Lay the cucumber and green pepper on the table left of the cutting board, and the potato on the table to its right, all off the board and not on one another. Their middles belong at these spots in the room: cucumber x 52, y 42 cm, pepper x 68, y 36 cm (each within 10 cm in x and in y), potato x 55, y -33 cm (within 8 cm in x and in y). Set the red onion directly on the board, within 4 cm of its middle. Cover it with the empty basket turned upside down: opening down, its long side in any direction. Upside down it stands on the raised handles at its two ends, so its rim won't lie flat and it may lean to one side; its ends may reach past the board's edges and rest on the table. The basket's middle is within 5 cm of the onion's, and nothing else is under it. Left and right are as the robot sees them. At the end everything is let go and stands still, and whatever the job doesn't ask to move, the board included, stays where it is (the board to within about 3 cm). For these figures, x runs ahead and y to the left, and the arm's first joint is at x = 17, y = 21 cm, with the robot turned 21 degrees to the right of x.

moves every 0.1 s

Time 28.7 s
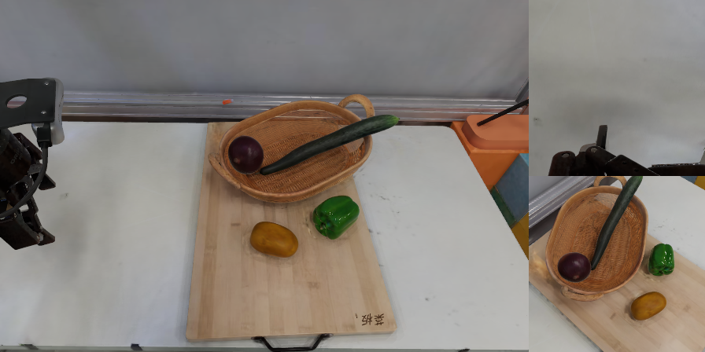C548 R418608326501599514532513406092e352506269

R512502505500501498460
R525504510500502496460
R541507516500503493470
R552509520499503491489
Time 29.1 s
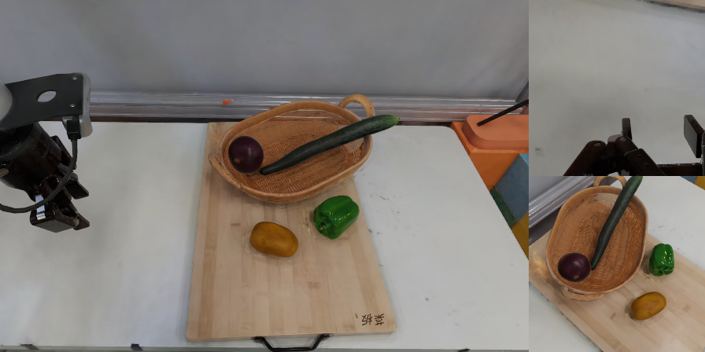C548 R431610331509598515530511405052e355505276

R558511522499503490500
R559512522499504490500
R559512522499504490500
R559512523499504490500
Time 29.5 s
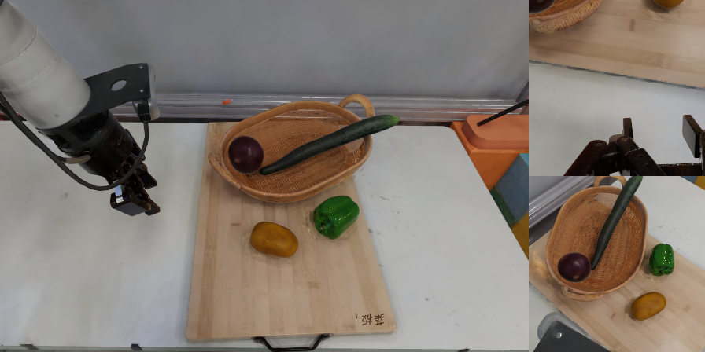C548 R456614341525596513526507404050e363505290

R559512522499504490500
R559512522499504490500
R559512522499504490500
R559513523499504490500
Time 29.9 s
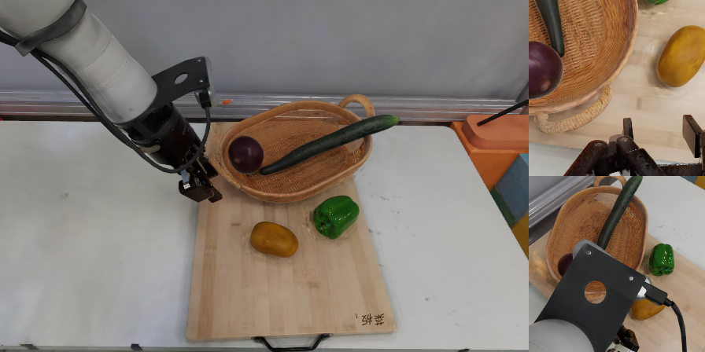C548 R480617350540591511521503402050e372507305

R557513522499504491500
R556513520499503491500
R544510516499503493500
R532509511499502495500
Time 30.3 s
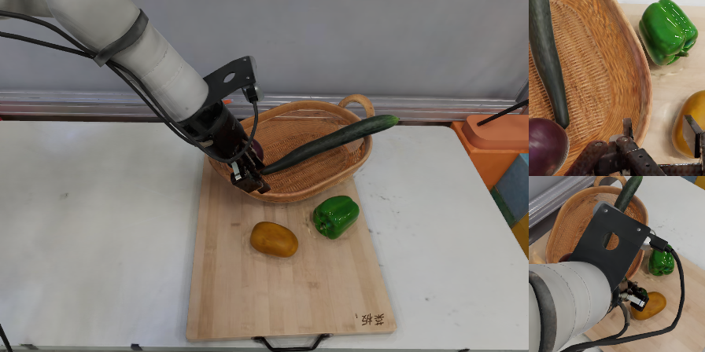C548 R500621358551586509517500401050e381512318

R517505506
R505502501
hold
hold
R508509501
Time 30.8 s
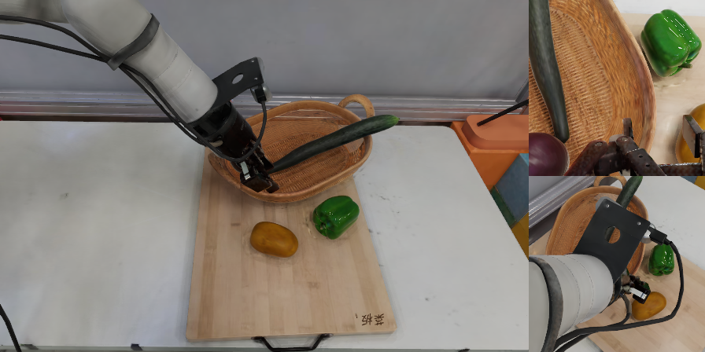C548 R503622359552585509517500401050e384513321

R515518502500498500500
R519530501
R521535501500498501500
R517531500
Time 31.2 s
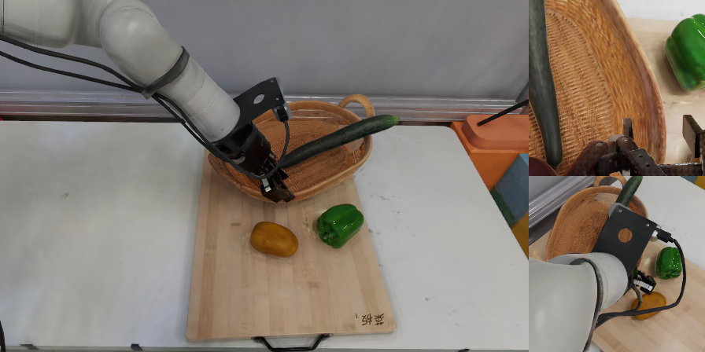C548 R511632361552585510520500402050e394513325

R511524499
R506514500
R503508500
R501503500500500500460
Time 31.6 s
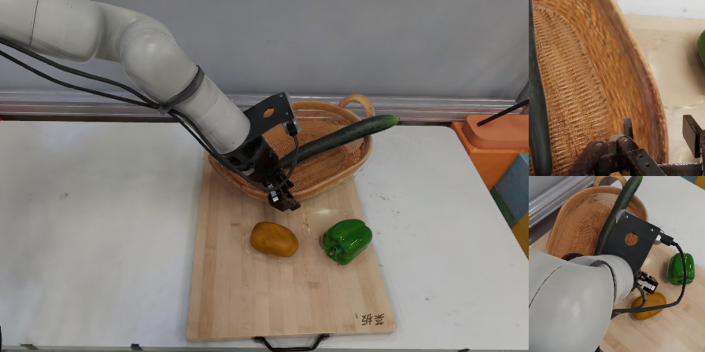C548 R514637361552585510520500402044e399513327

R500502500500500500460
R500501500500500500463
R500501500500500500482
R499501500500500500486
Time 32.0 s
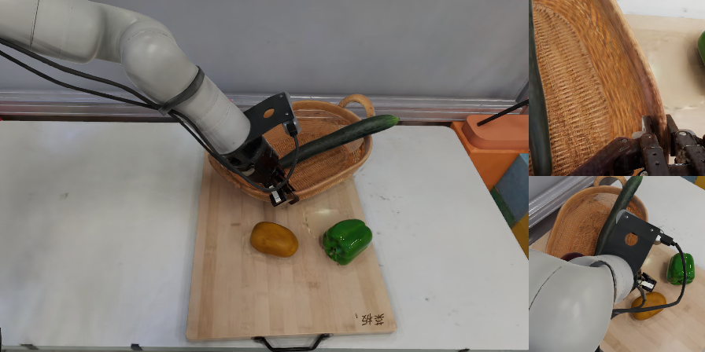C548 R514637361552585510520500402015e399514327

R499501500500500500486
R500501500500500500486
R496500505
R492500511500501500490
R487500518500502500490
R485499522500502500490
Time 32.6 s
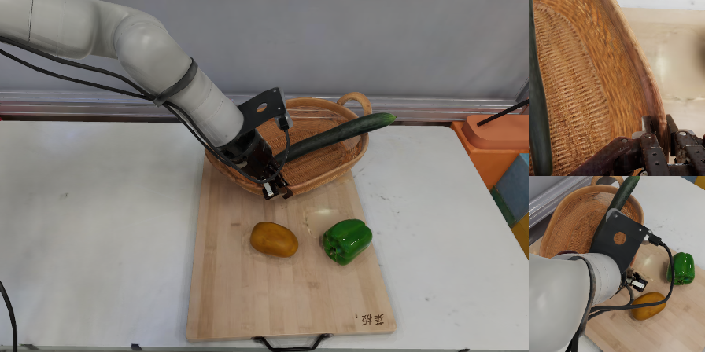C548 R511637364552585510517500402015e395516329

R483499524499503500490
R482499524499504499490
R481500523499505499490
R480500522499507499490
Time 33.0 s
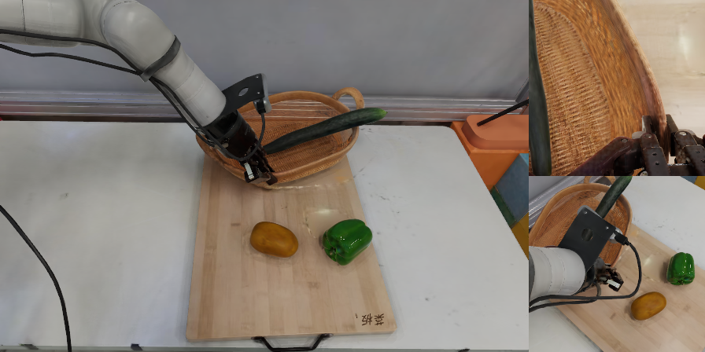C548 R503637373552585506510500400015e386526334

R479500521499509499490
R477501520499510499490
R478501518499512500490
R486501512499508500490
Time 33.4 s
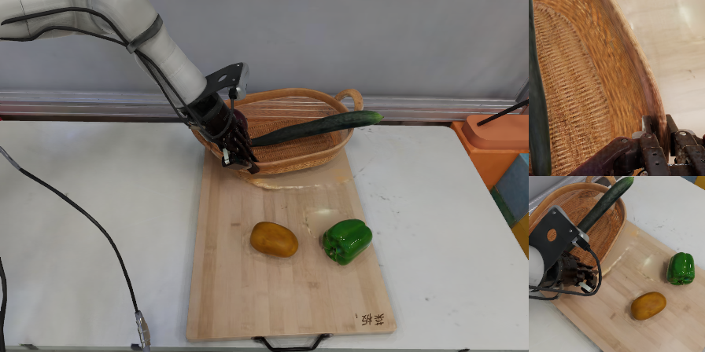C548 R494637381552585496492500400015e378539340

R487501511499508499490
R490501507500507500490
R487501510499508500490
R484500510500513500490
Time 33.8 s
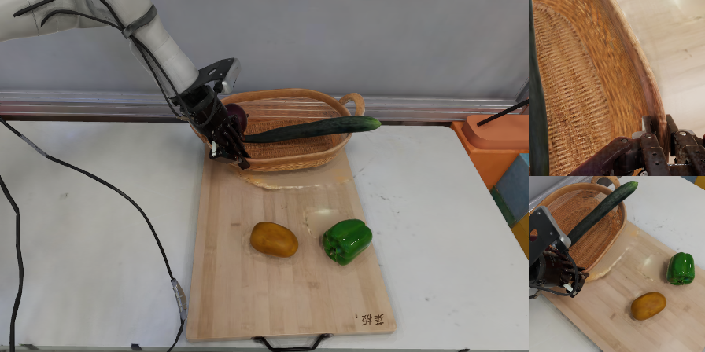C548 R488637385551585489477500403015e378544343

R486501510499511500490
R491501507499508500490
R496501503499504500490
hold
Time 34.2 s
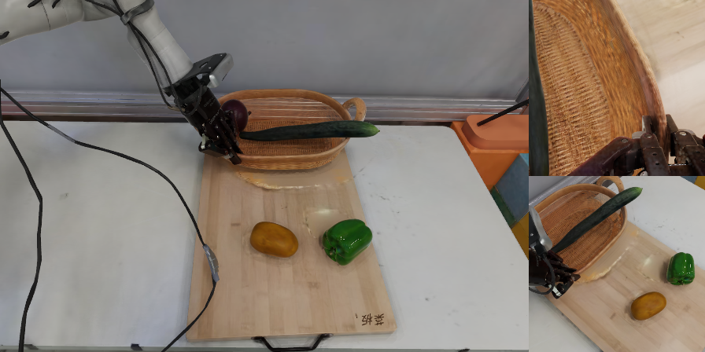C548 R485637387550585483468500405015e381548346

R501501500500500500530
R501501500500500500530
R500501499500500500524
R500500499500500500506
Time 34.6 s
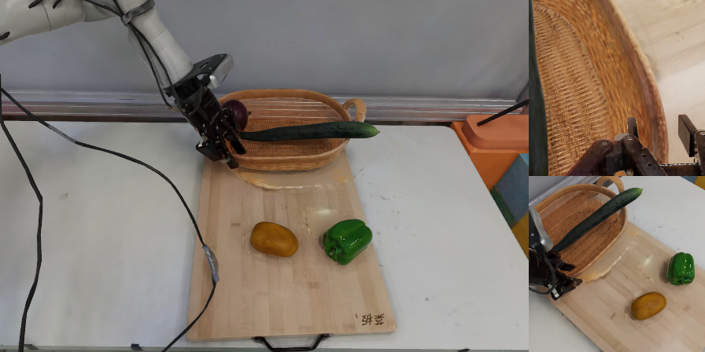C548 R485637387550585483468500405043e381548346

hold
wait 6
R497487500
R494473500
R498471482502501496540
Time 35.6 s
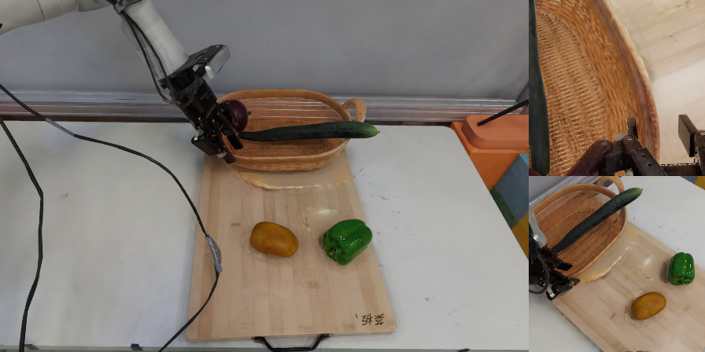C548 R484631385551585483468500405049e379546344

R502484479502501495540
R502486465502502494532
R506493457503501493513
R505497462503502494500
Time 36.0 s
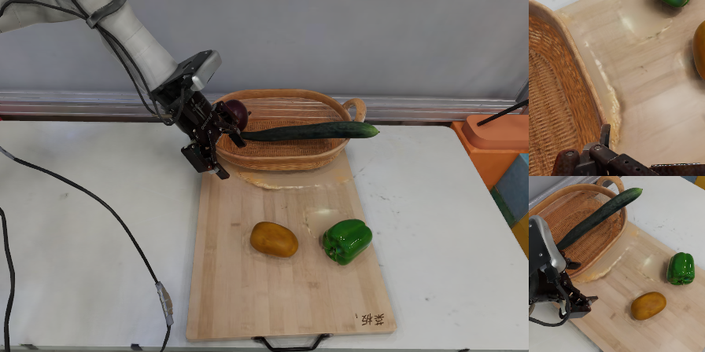C548 R486627371557581485466506406087e366545337

R505502461503502494500
R505502470502501495500
R506503460502502494500
R505503473502501496500
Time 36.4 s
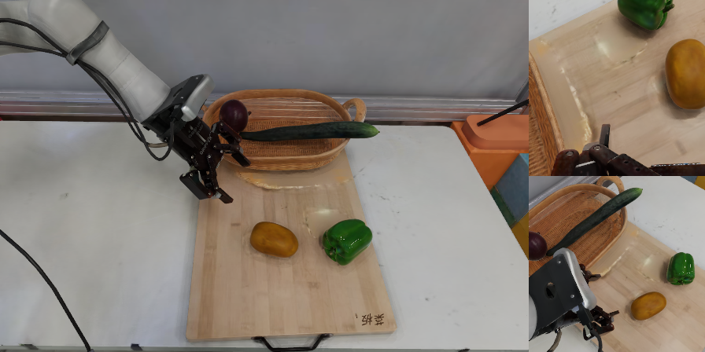C548 R488628358563577486466512407087e357547332

R505504461502502495500
R507503463502501494500
R504504461502502495500
R503502481501501497500
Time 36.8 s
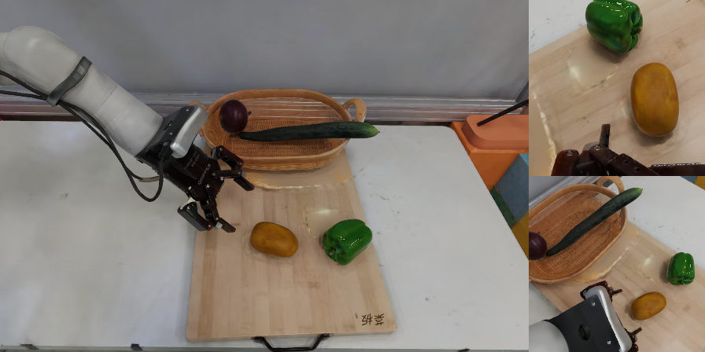C548 R491630344568572487465517408087e350550328

R500500493
R500500501
hold
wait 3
R508510497
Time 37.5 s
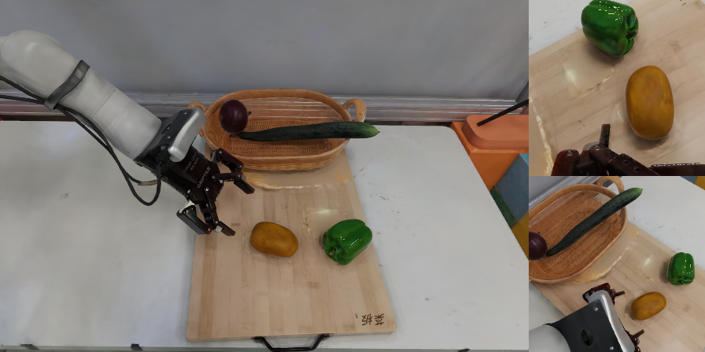C548 R492630344569572487465517408087e351550329

R516520494500502500500
R524532490500503501500
R530539489
R526534489
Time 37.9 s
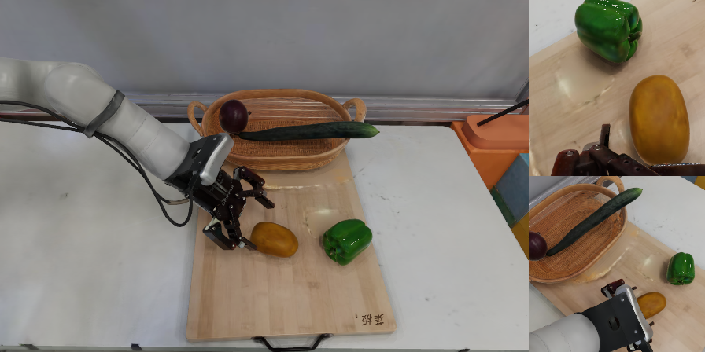C548 R501640342569572487464518409087e359549335

R519527490
R511515495
R504508496
R501503499500501500460
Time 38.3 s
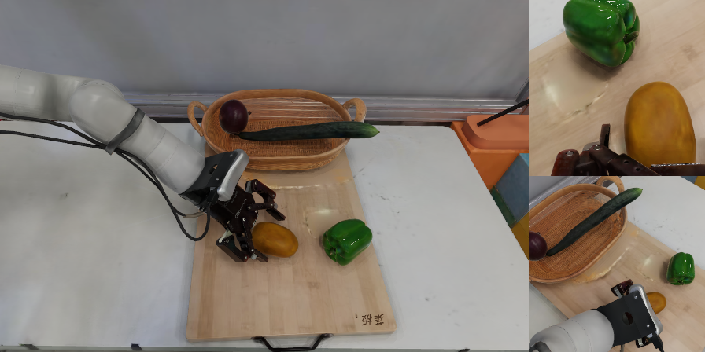C548 R506646340568572486463517409087e365549339

R500502499500501500460
R500501500499500500460
R499500500500500500460
R499501500500500500460
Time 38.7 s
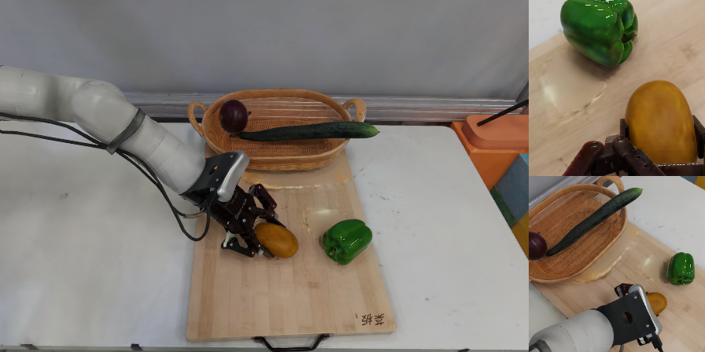C548 R506647340568572485462517409056e365550339

R500501500500500500460
R500500500500500500460
R500489500
R500478500
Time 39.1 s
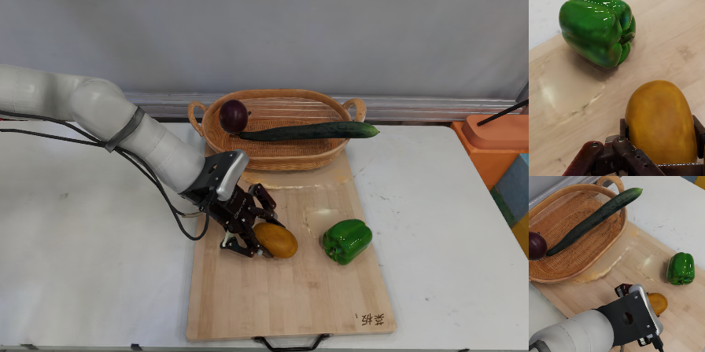C548 R506645339568572485462517409056e365549339

R501460502
R500448502
R501448503
R501454503
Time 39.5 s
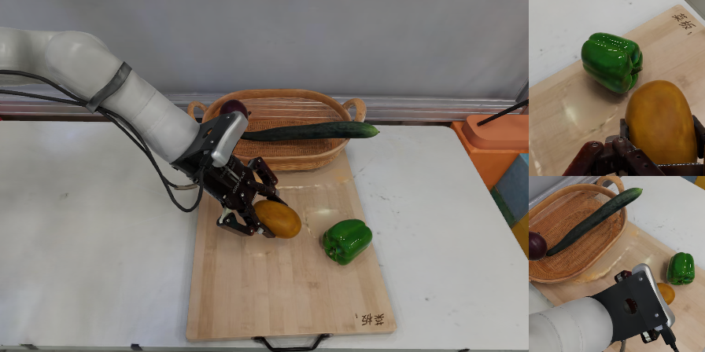C548 R506626339568572485462516409056e363543334

R501474502
R501490502
hold
hold
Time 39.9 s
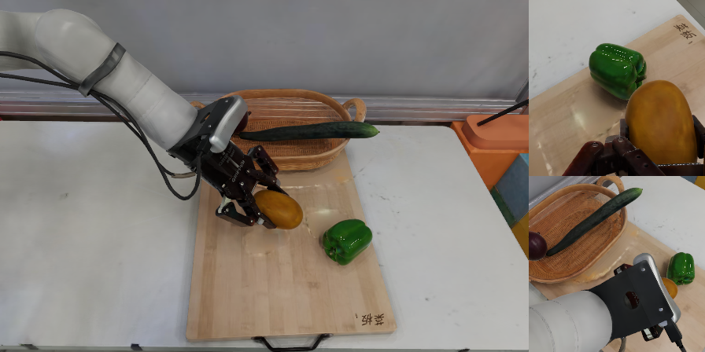C548 R506622340568572485462517409056e363541333

hold
R514499499500502500490
R528499498500505500490
R547500497500509501490
R559501496499511501490
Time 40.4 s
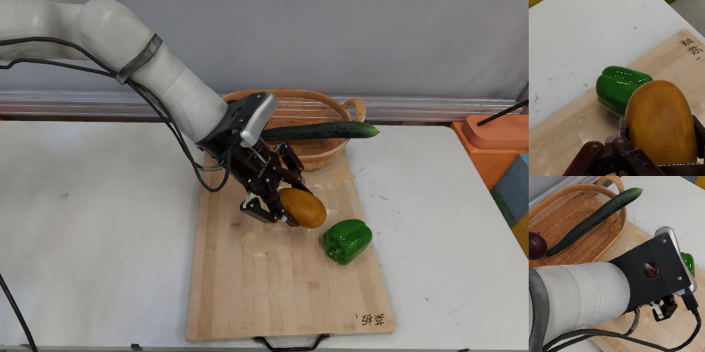C548 R516621340567572481456518412056e374539338

R567502495499512501490
R568504494499512501490
R569505494500512500490
R569507494500512500490
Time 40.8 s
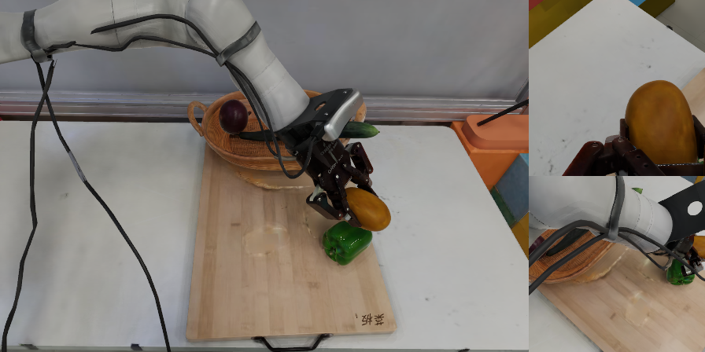C548 R547620338562572469440518422056e407543349

R565515494499512501490
R540514495499508501490
R537517495499507501490
R528511498499506500490
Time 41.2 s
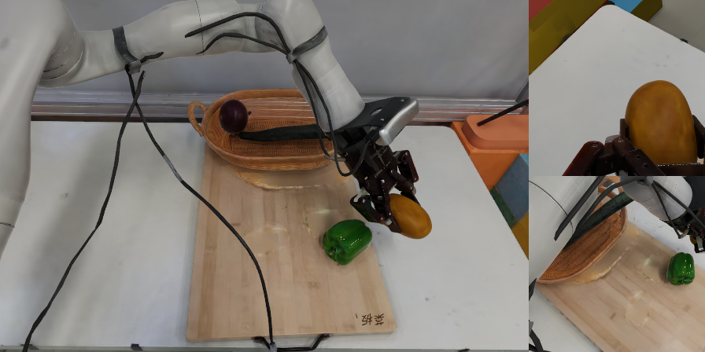C548 R564625338557572461431518430056e431551352

R537525495499507500490
R539535496500509500490
R531529494499506501490
R522534494498504501490
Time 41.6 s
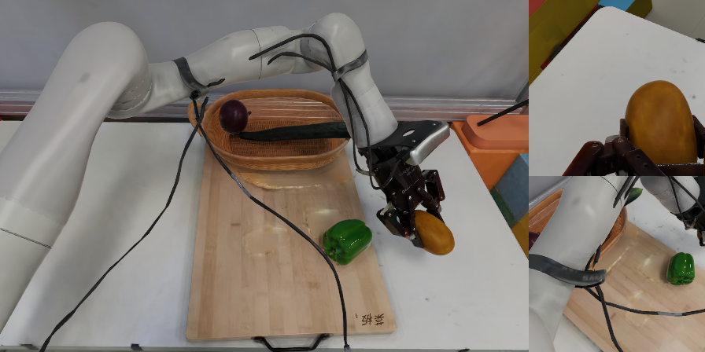C548 R577636337553572456424518437056e450562351

R520543498500505500490
R512545497499503501490
R505537495
R501520500
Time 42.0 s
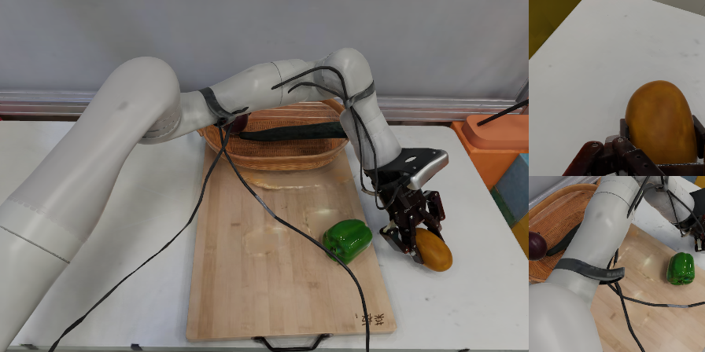C548 R581650336551572453422517440056e457572350

R500510500
R500503500500500500522
R500502500500500500522
R499501500500500500519
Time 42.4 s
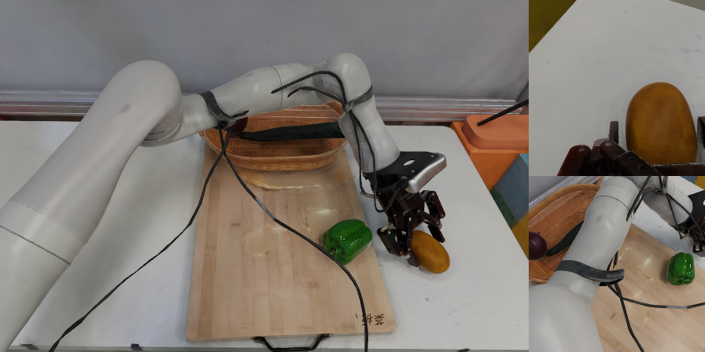C548 R581652336551572453422517440075e457573351

hold
hold
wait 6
R496489502
R491477504
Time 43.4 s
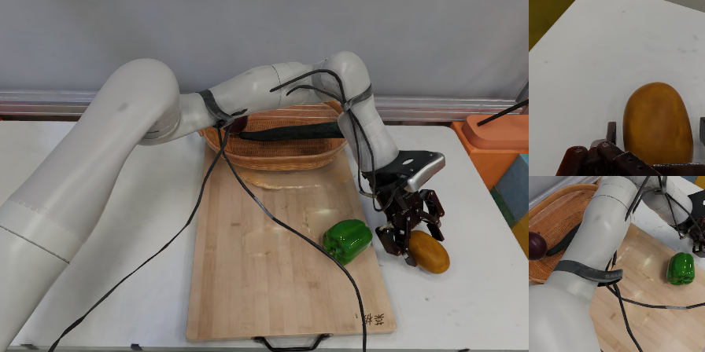C548 R580650336551572453422516440077e455571351

R484471506500494500515
R483475504499490500515
R476474504499488500510
R479478504500490500500
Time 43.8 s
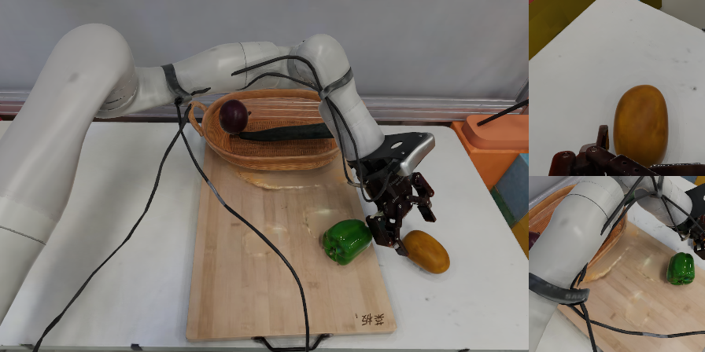C548 R574641337556571458430514430092e443562353

R480484503500488500500
R481491499499485500500
R477492497499484500500
R477490497499485500500
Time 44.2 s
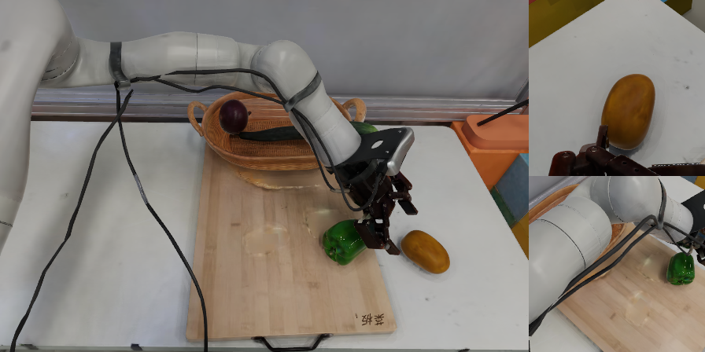C548 R565637337564571471448512415092e426548352

R477491498499484500500
R479492498499484500500
R478493497499484500500
R479493497500485500500
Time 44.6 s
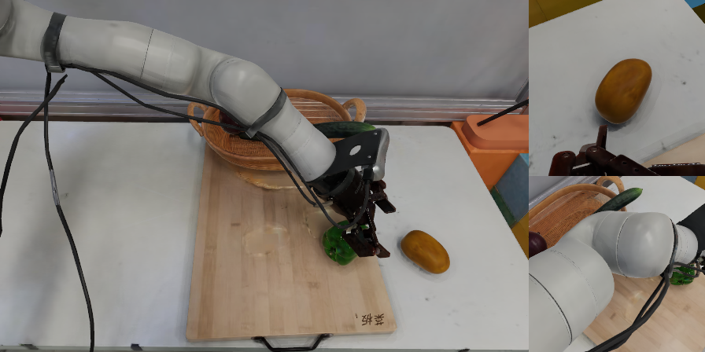C548 R557634336570570485471509405092e417532343

R479493496500484501500
R479493497499484501500
R478493495500483501500
R480493498500485501500
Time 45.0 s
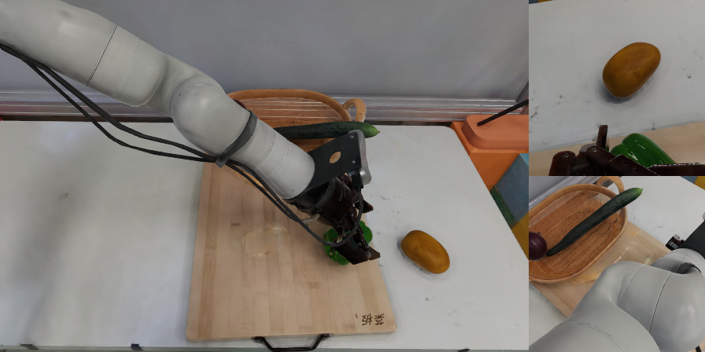C548 R549632335571570500495505400092e420512326

R475493495500482502500
R479494498500484501500
R473494496500480502500
R466492497498472501500
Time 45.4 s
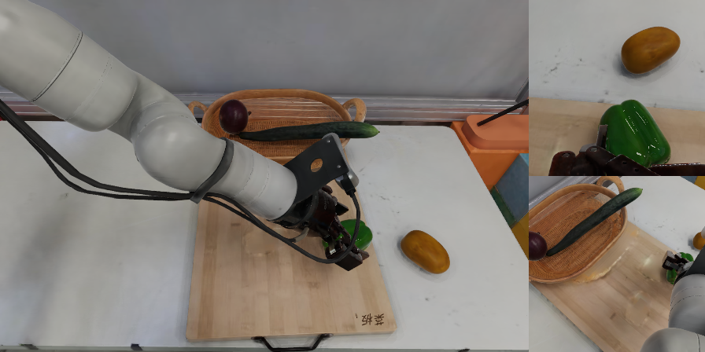C548 R539630333568571518525501403092e429496302

R461491495499470502500
R468491497500476502500
R475493497500482502500e520488429
R488495498501492501500
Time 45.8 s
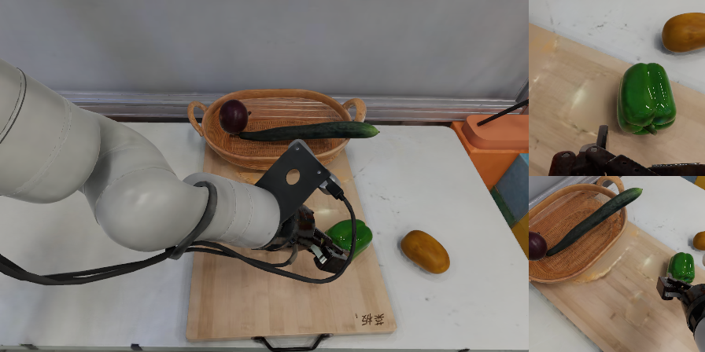C548 R527628332558573536554499416092e439488272

R497497499
hold
hold
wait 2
R507510506500507500500
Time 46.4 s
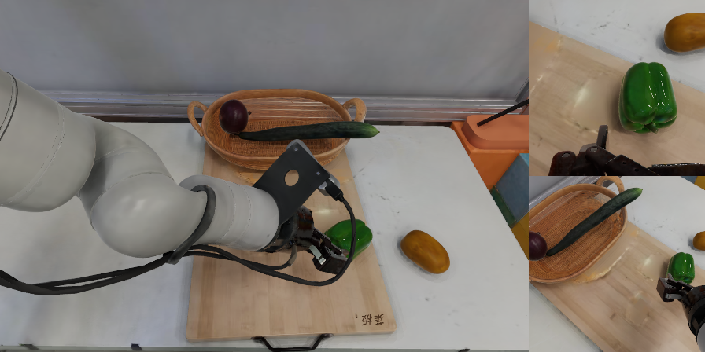C548 R528628332558573536552501415092e440488272

R514520512500513500500
R522531516498511500500
R527538516498509500500
R524534512499505500500
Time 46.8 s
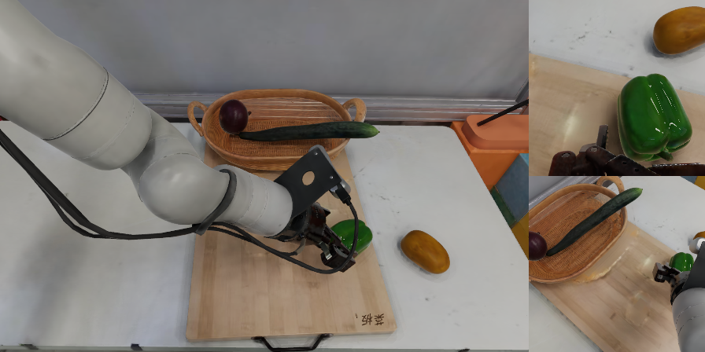C548 R537638338563573527538501408092e443495295

R518528508
R510516504
R504508502
R501503502500500500460
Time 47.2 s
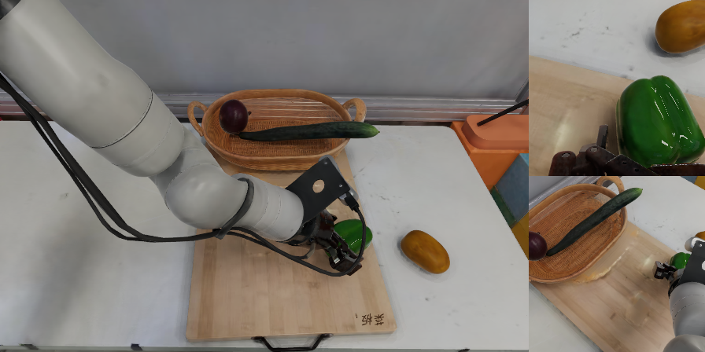C548 R540644339563573526538500407086e449500300

R501501502500500500460
R501500501500500500460
R500500501500500500460
R500500501500500500460
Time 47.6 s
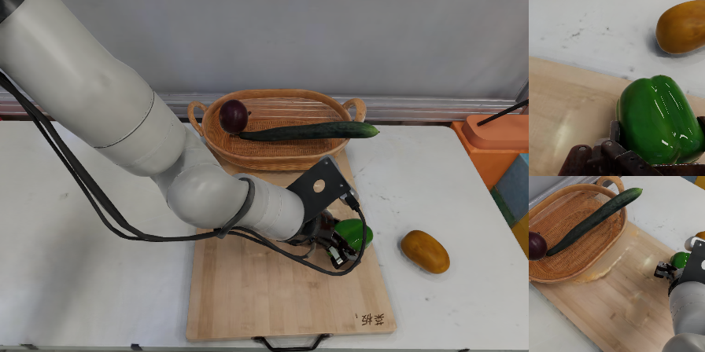C548 R541644340563573526538500407072e449500300

R500501500500500500460
R500490501
R500480501
R502462502
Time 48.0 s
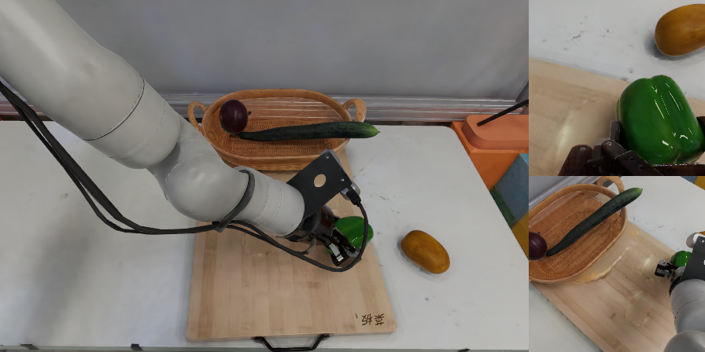C548 R540640339562574525538500407072e445497298

R502450502
R503449503
R503454503
R502473502
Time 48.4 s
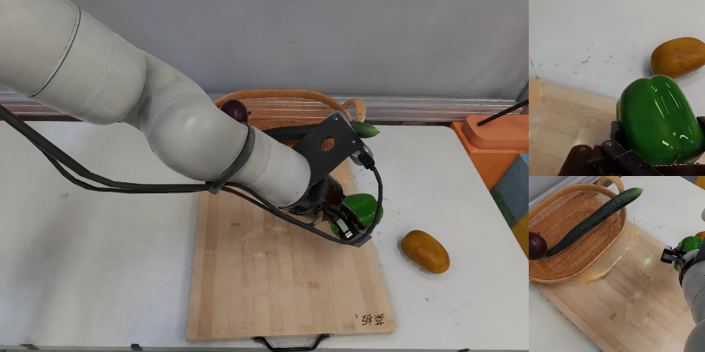C548 R540624339562574525538500407072e434491290

R502488502
hold
hold
hold
R486501504500501500490
